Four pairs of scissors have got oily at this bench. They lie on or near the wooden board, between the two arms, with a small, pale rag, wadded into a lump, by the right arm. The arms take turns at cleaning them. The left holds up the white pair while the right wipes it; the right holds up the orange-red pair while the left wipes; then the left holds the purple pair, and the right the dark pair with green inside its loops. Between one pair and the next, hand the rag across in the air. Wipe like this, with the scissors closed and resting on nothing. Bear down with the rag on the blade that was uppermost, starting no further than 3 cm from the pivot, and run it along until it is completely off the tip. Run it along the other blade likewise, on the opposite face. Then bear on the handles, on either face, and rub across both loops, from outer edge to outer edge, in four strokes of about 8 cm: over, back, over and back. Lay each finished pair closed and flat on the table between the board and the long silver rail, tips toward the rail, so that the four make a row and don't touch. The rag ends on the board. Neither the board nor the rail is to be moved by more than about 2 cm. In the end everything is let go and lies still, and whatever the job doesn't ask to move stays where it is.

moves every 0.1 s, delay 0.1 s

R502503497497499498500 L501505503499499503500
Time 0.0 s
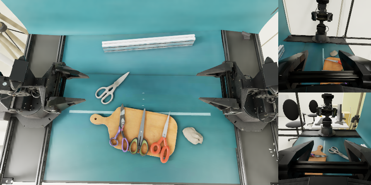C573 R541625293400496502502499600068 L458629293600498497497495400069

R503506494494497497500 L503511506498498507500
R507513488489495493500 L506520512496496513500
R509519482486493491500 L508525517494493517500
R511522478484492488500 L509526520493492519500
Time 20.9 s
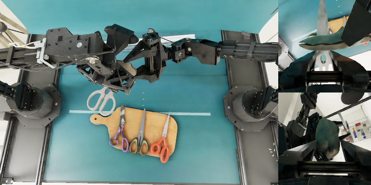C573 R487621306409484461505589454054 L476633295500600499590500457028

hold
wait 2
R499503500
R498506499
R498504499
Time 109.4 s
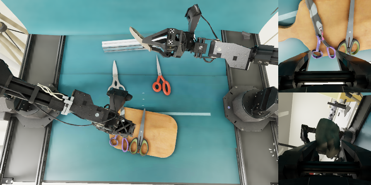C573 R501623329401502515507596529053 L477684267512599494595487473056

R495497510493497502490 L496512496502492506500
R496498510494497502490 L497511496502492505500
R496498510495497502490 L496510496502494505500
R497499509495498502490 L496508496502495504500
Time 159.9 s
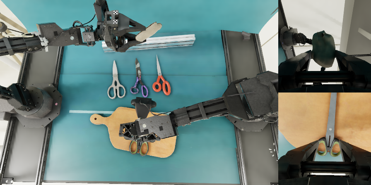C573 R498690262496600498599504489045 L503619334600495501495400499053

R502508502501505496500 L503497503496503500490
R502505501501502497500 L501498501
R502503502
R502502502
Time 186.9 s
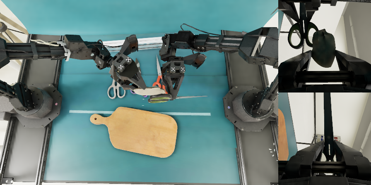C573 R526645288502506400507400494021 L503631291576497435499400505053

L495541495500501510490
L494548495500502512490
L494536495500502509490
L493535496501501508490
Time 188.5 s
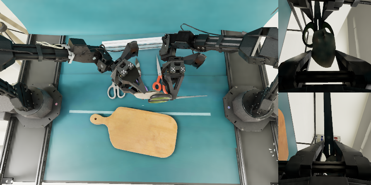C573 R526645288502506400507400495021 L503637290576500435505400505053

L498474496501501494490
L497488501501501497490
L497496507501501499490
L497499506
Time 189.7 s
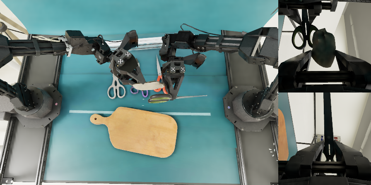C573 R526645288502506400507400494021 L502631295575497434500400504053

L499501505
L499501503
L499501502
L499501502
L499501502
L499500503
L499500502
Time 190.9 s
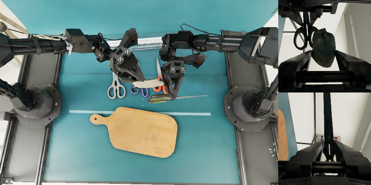C573 R526645288502506400508400494021 L502632297576497435500400504053

R513508510512506509490 L490503497507489495490
R515510513516507512490 L485505494511485493490
R514513516518507513490 L484510489514485493490
R513514517518506513490 L485514485515486494490
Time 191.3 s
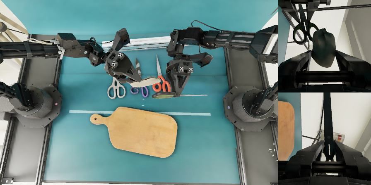C573 R530648292494520402519404479021 L499633298584498446493401493053

R512515517519504512490 L488517484517487496490
R511515517519503512490 L490519484518488498490
R510515517519502512490 L492521483519490499490
R510516517520500512490 L493523483520491501490
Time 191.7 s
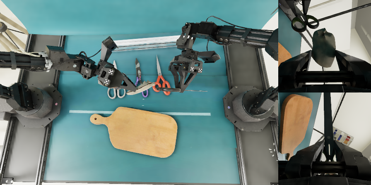C573 R534654298484539410532415457021 L496638293592502460489405470053

R510516518520499511490 L494524483520493502490
R509516518520498511490 L495524483521494503490
R509517518520496510490 L496525483521496505490
R509517518520495510490 L496525482522497506490
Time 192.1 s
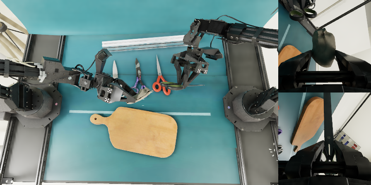C573 R537659304479555419542431442021 L496644289595510470493415448053

R509518518520493509490 L496525483522499507490
R509517519520493509490 L496526483521500508490
R508517518520491508490 L496526484521501509490
R508518519520490508490 L497525483521502510490
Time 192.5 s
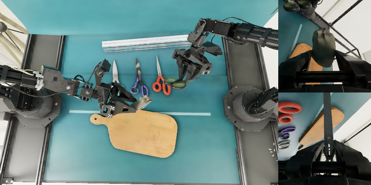C573 R540665311477572435556455430021 L495652284594525478500434425053

R508518519519489507490 L498525483520504511490
R509518518519488506490 L500525483519506512490
R508518518519487505490 L502524483518508513490
R508519518518486505490 L502524483518509513490
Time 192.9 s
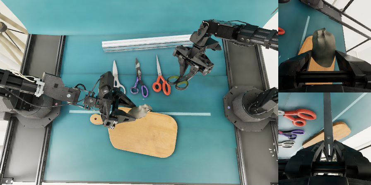C573 R543670316478582447567473430021 L495660279590540482504453412053

R507519517518485504490 L502524483519510513490
R507518516517484504490 L502524483518511513490
R506518515517482503490 L502524484517512513490
R506519515516482503490 L502524485517512513490
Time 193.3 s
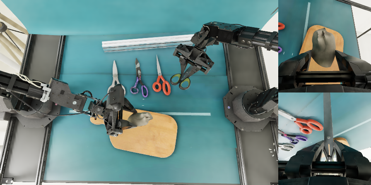C573 R546677323481591464580493441021 L496669274580558485500475403053

R505519514516481502490 L501523485516513514490
R505520514515481501490 L501523485514512514490
R505521513514480500490 L501524487513512515490
R504522513513479499490 L501524488513513515490
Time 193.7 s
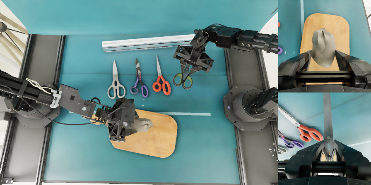C573 R548683328485596477591504459021 L496677270567573487488494401053

R504523511512478498490 L501525489510513514490
R504523511512478498490 L500527490508513514490
R503524508511478498490 L500528493505509509490
R502524506509479498490 L499528495502505505490
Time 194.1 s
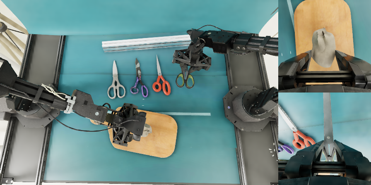C573 R550690332490599488598508483021 L496686268552585488473503404053

R501517503506485498490 L500520497501503502490
R500518501504491498490 L499513498
R500519500502494498490 L499509498
R500519500502495499490 L498509499
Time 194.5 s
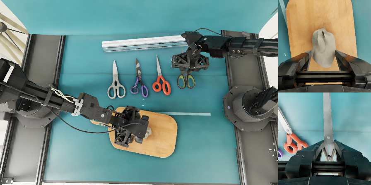C573 R550695333493600493600507497021 L497692267549586487470503404053

R500517500501495499490 L497508499
R500512500501496499490 L497506499
R499510499 L496505499
R500510499 L496504499
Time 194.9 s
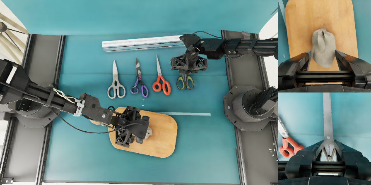C573 R550700334494600493600506500021 L497693267549586487470503404053

R499512499 L496504499
R500512499 L496504499
R500512499 L496504500
R500509499 L496503500
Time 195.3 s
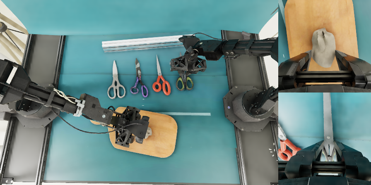C573 R550702334494600494600506500021 L497694267549586487470503405053

R500506498 L498501499
R500504499
R500504498
R499503499
R499503499
R500503499
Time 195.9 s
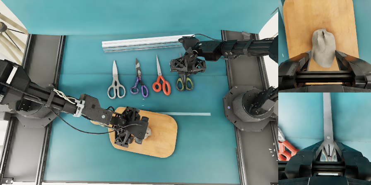C573 R550704334494600494600506501021 L496695266549586487470503405053

hold
hold
hold
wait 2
R500500500500500500514 L500500500500500500517
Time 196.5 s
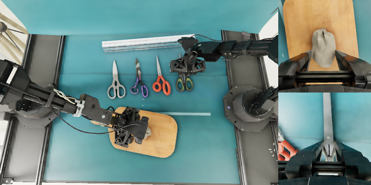C573 R550704333495600494600505502021 L496695266549586487470503405053

R500500500500500500514 L500500500500500500517
R500500500500500500512 L500500500500500500515
hold
hold
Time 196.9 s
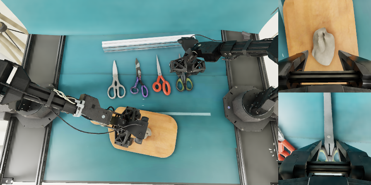C573 R550704333494600494600506502033 L496695266549586487470503405069

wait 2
R500494500 L498493500
R500488501 L497487502
R505473501 L492473502
R508458503 L488461502
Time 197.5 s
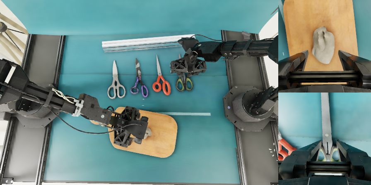C573 R551703332497600493600504503033 L495693267548587488469503405069

R519448504502501503500 L476454501
R530446505502502502500 L466451501
R537446504 L459451500
R540448502 L456452501
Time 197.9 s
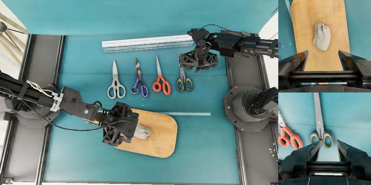C573 R559686333495600494600505503033 L486677267548587487469503405069

R532459500 L463463501
R525469500 L471473501
R513483500 L484487501
R505492501 L494495501
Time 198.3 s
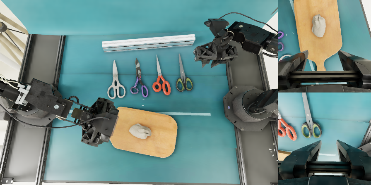C573 R569673332495600494600505503033 L474665268549586487469503405069

R500497502
R500498502
R500498502
R500498502
R499498502
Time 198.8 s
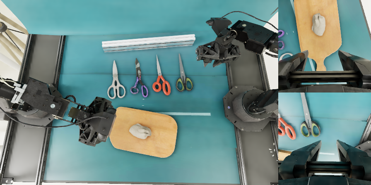C573 R570672332495600494600505502033 L473664268549586487469503405069

R500498502
hold
hold
R499499501
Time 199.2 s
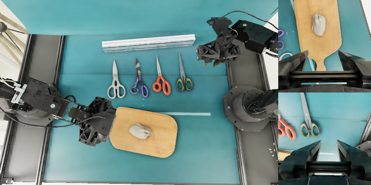C573 R571672332495600494600505502033 L473664268549586487469503405069

R499499501
hold
hold
hold
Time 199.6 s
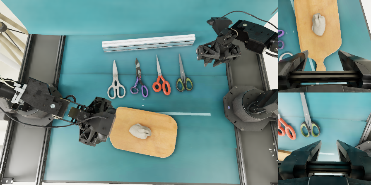C573 R571672332495600494600505502033 L473664268549586487469503405069

hold
hold
hold
hold
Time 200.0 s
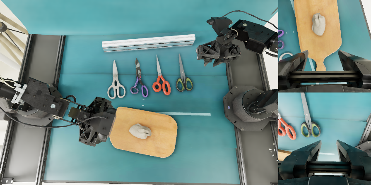C573 R570672333495600494600505502033 L473664268548587487469503405069

hold
hold
hold
hold
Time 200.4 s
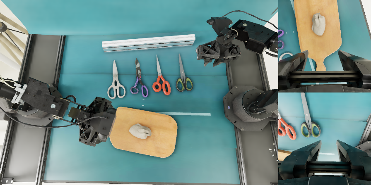C573 R570672333495600494600505502033 L473664268548587487469503405069

done
